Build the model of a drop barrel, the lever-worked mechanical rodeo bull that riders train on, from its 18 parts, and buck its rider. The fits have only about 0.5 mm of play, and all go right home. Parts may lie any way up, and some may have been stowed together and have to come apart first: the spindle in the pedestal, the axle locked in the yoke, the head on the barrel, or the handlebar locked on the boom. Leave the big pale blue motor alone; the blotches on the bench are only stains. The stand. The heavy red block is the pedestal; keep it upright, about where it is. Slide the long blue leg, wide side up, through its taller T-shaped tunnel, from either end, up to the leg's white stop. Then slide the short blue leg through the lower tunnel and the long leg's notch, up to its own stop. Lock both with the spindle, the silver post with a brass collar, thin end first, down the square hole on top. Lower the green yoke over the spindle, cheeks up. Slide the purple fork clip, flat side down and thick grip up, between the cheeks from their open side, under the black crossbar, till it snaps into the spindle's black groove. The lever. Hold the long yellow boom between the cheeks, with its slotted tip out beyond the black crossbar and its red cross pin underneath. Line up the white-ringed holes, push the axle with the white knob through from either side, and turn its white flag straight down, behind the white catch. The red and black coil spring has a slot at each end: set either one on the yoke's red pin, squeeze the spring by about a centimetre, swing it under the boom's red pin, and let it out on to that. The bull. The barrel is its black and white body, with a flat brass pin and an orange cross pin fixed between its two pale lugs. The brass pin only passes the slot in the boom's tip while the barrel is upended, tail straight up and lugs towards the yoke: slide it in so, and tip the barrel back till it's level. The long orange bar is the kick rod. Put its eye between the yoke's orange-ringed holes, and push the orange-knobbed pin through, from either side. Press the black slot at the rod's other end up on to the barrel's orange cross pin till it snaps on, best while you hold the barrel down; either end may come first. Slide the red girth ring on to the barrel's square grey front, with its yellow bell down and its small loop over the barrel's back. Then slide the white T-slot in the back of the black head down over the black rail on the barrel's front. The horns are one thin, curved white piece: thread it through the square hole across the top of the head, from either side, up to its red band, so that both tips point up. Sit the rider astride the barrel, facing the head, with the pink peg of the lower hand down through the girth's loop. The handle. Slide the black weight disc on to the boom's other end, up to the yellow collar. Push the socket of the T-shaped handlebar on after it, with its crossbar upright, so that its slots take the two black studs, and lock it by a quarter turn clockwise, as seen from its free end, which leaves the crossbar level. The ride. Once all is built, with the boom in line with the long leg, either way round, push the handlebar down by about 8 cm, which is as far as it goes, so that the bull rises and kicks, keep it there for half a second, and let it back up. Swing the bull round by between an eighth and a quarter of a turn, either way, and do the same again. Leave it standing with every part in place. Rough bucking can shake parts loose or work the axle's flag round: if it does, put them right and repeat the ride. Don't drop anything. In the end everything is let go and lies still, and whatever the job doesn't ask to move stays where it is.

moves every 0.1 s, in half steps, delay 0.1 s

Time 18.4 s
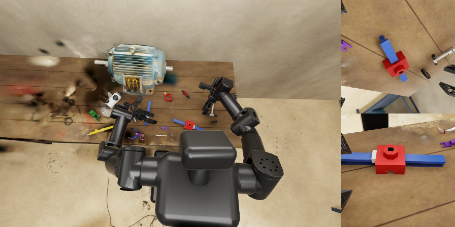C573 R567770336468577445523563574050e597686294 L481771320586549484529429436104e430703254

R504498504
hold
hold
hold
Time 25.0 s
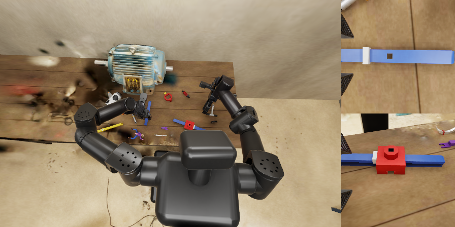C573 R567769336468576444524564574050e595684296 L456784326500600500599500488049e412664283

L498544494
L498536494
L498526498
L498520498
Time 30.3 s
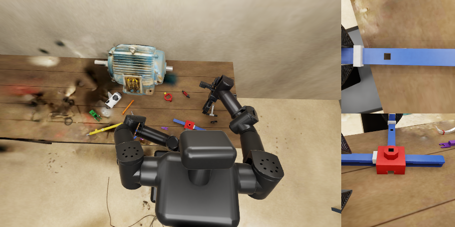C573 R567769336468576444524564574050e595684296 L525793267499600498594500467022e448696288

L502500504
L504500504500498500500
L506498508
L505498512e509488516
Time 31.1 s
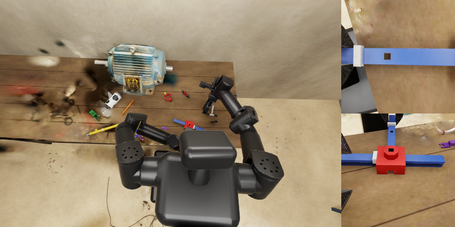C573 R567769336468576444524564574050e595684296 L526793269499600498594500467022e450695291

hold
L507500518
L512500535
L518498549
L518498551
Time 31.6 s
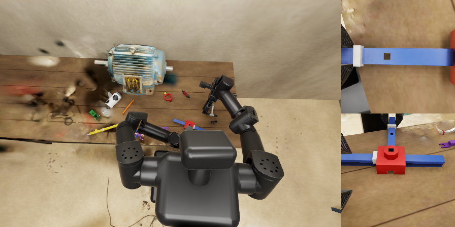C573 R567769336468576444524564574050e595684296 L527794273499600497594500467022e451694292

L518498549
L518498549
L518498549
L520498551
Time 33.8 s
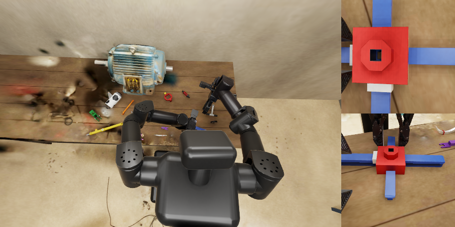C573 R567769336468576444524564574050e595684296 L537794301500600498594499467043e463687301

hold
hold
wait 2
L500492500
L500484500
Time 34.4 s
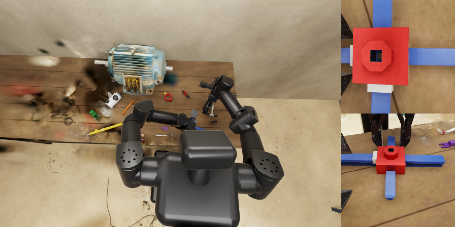C573 R567769336468576444524564574050e595684296 L537793301500600497594499467048e462687302

L500464502
L500448504
L451460512510490502500
L403478516520480503500
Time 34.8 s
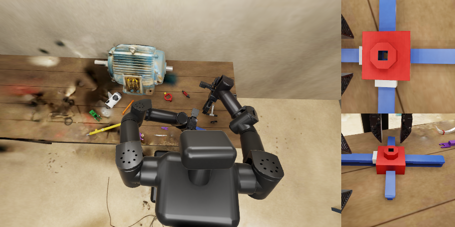C573 R567769336468576444524564574050e595684296 L536786302500600499595500468048e458685302

L367498514524474505492
L361506514524474505492
L361506514524472505494
L361504514526470503500
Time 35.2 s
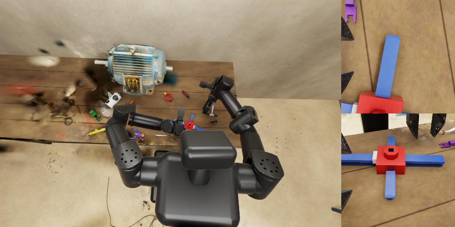C573 R567769336468576444524564574050e595684296 L513784308497598519599506486042e437683295

L361504510524472503500
L358508508524472503500
L359508510524472503500
L358510502522472503500
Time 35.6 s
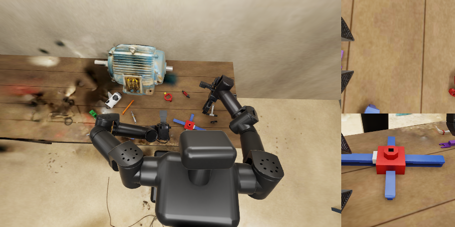C573 R567769336468576444524564574050e595684296 L482783315490591540599507510041e418679280

L360506502524472503500
L356506500524474505500
L362504496522476505500
L366500496522476503500
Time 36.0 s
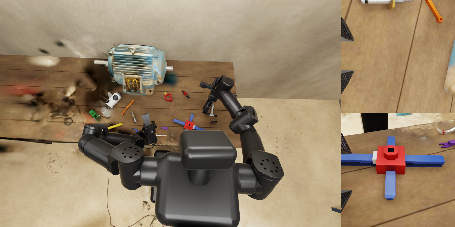C573 R567769336468576444524564574050e595684296 L455782318480581554595504530041e409675269

L390500495518482503500
L408500492512486503500
L442500493508490502500
L460500492504494502500
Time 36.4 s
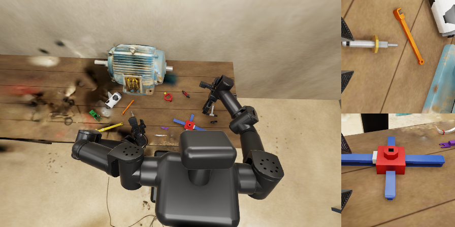C573 R567769336468576444524564574050e595684296 L439781319474575561592500539041e406673263

L484502493
L490502494
L496504496
L496504496
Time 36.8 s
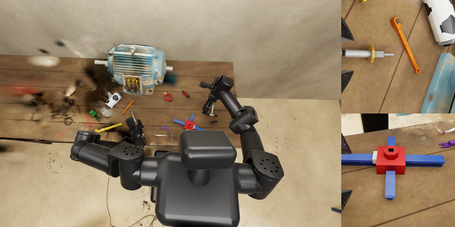C573 R567769336468576444524564574050e595684296 L435781318473574561591500541041e405672262

L498502496
L498502496
L498502496
L498502496
L498502496
L498502496
L498502496
L498502496
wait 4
L491518514
L485536527498502498500
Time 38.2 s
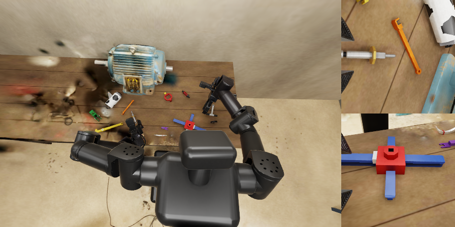C573 R567769336468576444524564574050e595684296 L435782318473574561591500541041e405673262

L486538535
L488534538
L495530534
L497524528
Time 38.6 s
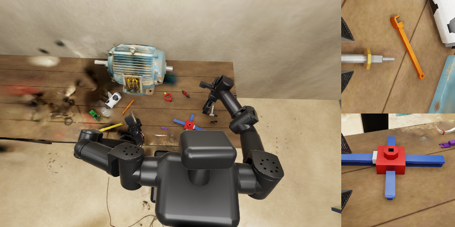C573 R567769336468576444524564574050e595684296 L431790324474575560592500540041e407675264

L497518520
L499514516
L504508508500502500460
L504504502498502500460
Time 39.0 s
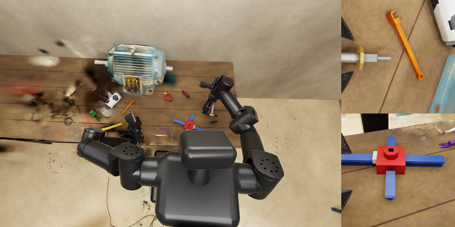C573 R567769336468576444524564574050e595684296 L430793328473575561592500540036e409677266

L506504496498502500469
L510504494498502498488
L508506494498502498487
L508506494498502498487
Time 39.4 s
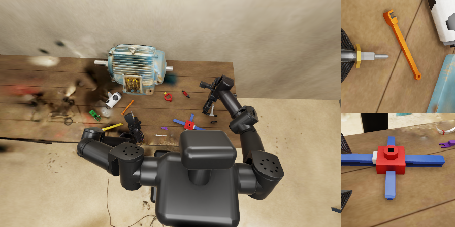C573 R567769336468576444524564574050e595684296 L429793328474574561592500540014e409677266

L506506494
L506506494
L506506494
L506506494
L506506494
L506506494
L506506494
L506506494
L506498494
L506492494
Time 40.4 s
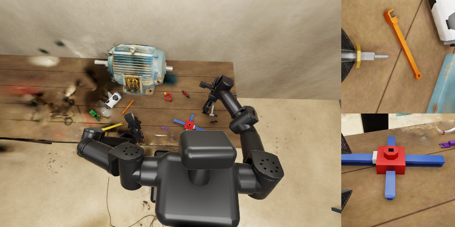C573 R567769336468576444524564574050e595684296 L430793328474575561592499540014e409677266

L508474496
L510456504498498498490
L558456509487490485490
L604458511475482473490
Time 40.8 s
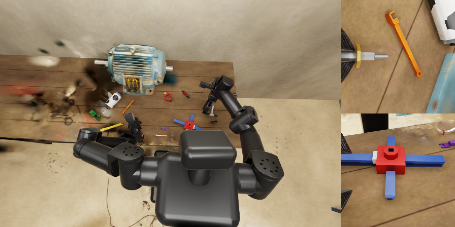C573 R567769336468576444524564574050e595684296 L432789325474578556591500542014e407673265

L635454522475482467490
L631454522475482467490
L633460516474482465490
L634462514472484463490
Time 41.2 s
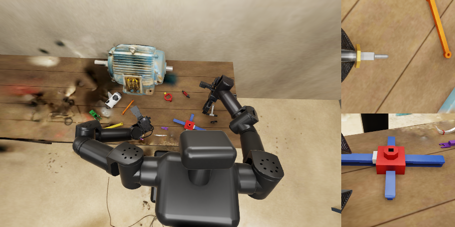C573 R567769336468576444524564574050e595684296 L456783324486593533582492557014e408670271

L630462510472484463490
L628460510474484463490
L624462505472484463490
L620462503472484463490
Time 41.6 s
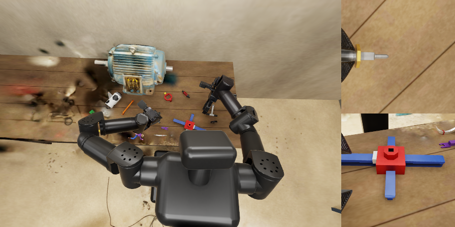C573 R567769336468576444524564574050e595684296 L481777322509599509570487570014e412671278

L614462505474484461490
L612462501472486461490
L604464495470484463490
L604464495472484461490e529562483
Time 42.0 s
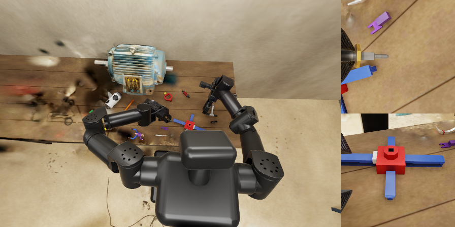C573 R567769336468576444524564574050e595684296 L504770320536592489557487581014e417676282

L601468490472484461490e540602448
L601476476468482459490
L603478469466482456490
L601474472466482458490e585606426
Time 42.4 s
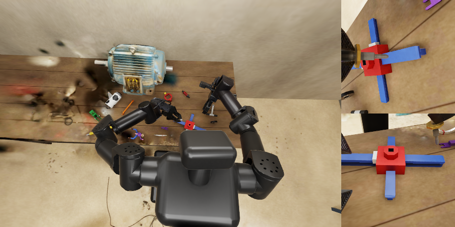C573 R567769336468576444524564574050e595684296 L524763319562575477545491589014e426691275

L591480476470482461490
L583484480472482463490
L544506490483490481490e562544461
L520522497496496494490
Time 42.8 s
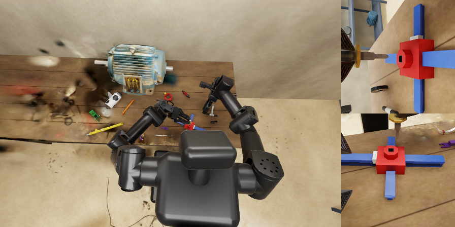C573 R567769336468576444524564574050e595684296 L541760314581552471534500594014e441707263

L506518502
L502512504e529514485
L502504504e527514485
L508496502
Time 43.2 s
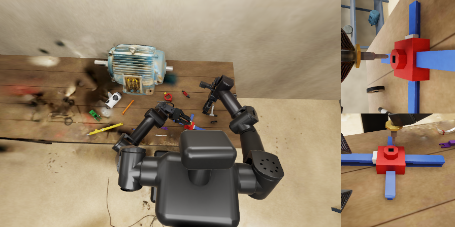C573 R567769336468576444524564574050e595684296 L541764314581552472533500594014e446710260

L502496502
L500496504
L500498504
L500498504
L502496504
L502496504
L502496504
L502496504
L502496504
L502496504
L500496504
hold
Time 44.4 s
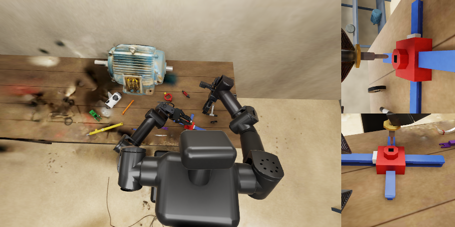C573 R567769336468576444524564574050e595684296 L542763314581551472533500594014e447711259

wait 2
L504510502
L506522504500500502490
L506528500
L504528498e528510493
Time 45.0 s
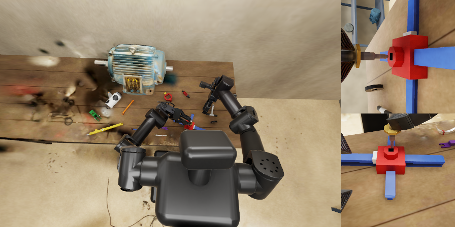C573 R567769336468576444524564574050e595684296 L542766315581552472533500595014e448711260

L502530498e528510491
L504530498
L502518498
L500506500
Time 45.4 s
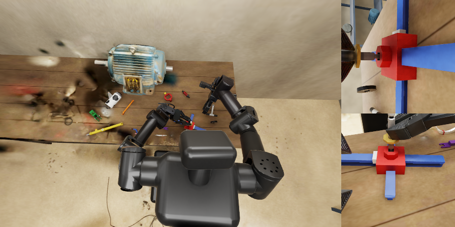C573 R567769336468576444524564574050e595684296 L542771315581552472533500594014e452712260

hold
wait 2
L502504498
L504508498
L502512498
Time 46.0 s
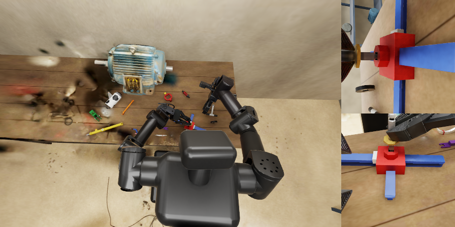C573 R567769336468576444524564574050e595684296 L542772315581552472533500595014e452712260

L502514498
L500510500
L502504500
hold
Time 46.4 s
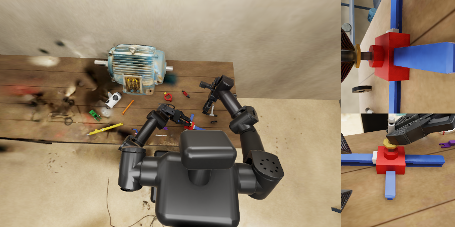C573 R567769336468576444524564574050e595684296 L542774315581552472533500595014e453712260

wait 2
L502508498
L500516498
L500520500
L502512500
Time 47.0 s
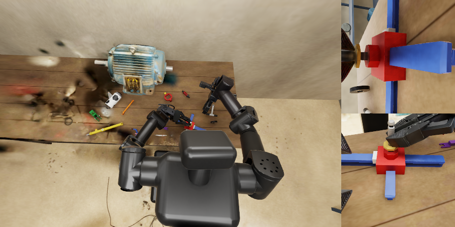C573 R567769336468576444524564574050e595684296 L542776315581552472533500595014e454712261

L502512500
L500516498
L500512500e510504494
L500504500e506504492
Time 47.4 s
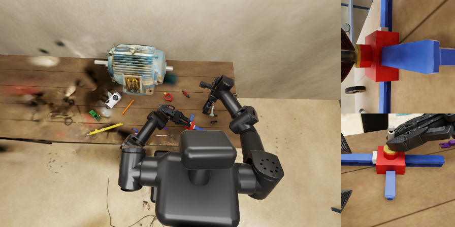C573 R567769336468576444524564574050e595684296 L542779315581552472533500594014e455712262

L502504500
L500504498
L500504498
L500504500
L500504500
L500504498
L500504498502498502527
L500504500502498502527
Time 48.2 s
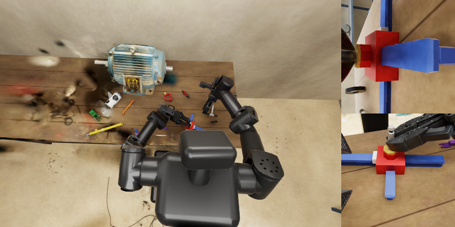C573 R567769336468576444524564574050e595684296 L543779315581552472533499594015e456713261

L498504498500500500523
L496504498498500500509
L498502498
hold
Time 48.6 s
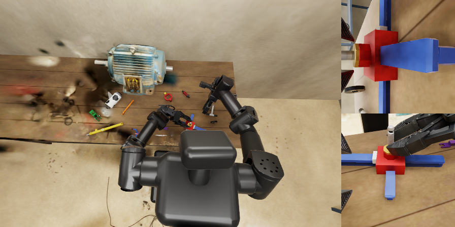C573 R567769336468576444524564574050e595684296 L543779315581552473533499595039e456713261

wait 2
L492498500
L486494503
L468484511
L455476514
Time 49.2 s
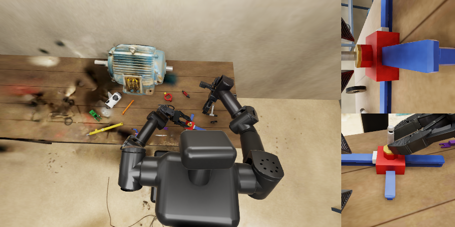C573 R567769336468576444524564574050e595684296 L541778315581552472533500594040e454712261

L419490518507500512500
L389506517513504523500
L369514514515506531517
L367516514517506533517
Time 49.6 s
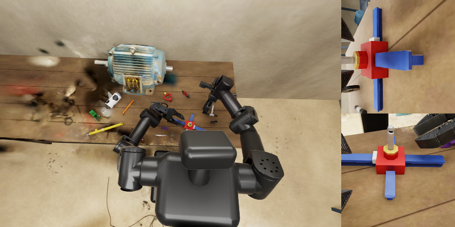C573 R567769336468576444524564574050e595684296 L525776318575561474535497594042e445710259

L367514512517506533512
L365514510517506533500
L365512510519506533500e418450492
L365510510519506533500e416442494
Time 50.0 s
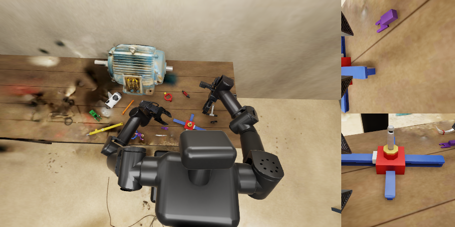C573 R567769336468576444524564574050e595684296 L499778321557579480540494591055e431703257

L360510506516506537500
L364508506516506537500
L366506506516506535500
L366506508517506533500e442436491
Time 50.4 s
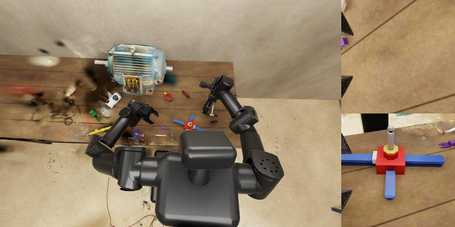C573 R567769336468576444524564574050e595684296 L472780324535593490546493589055e418693255

L366504506515506533500e444432494
L360504502514506537500
L364504504516506537500
L366504500514506535500
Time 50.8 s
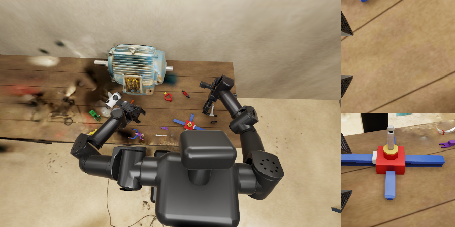C573 R567769336468576444524564574050e595684296 L445781326512599501551493586055e408681253

L368500502515506533500
L366498502516506535500
L366496500516506535500
L368496496515508533500
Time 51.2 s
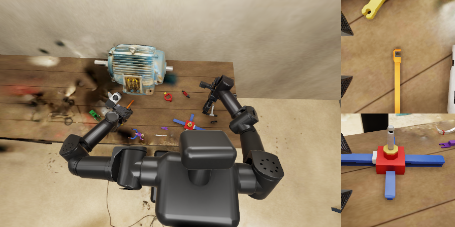C573 R567769336468576444524564574050e595684296 L418781329488598514556495583055e402671251

L368496494515508533500
L366494492514506535500
L368494488515506533500e490464504
L368494488515508531500e492470504
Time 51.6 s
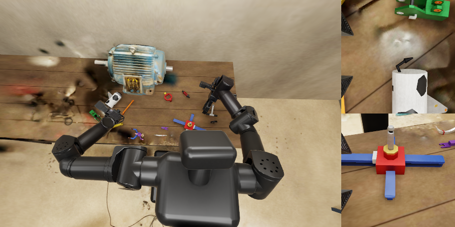C573 R567769336468576444524564574050e595684296 L392779330467590528561497579055e399664249

L368488492515508533500
L374486494517508531500
L400492490513506523500
L421496487509504518500
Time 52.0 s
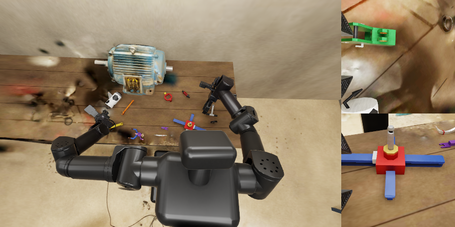C573 R567769336468576444524564574050e595684296 L367776330451577542566501575055e398661249

L448498492505504512500
L466500493502502508500
L484498497
L496500498
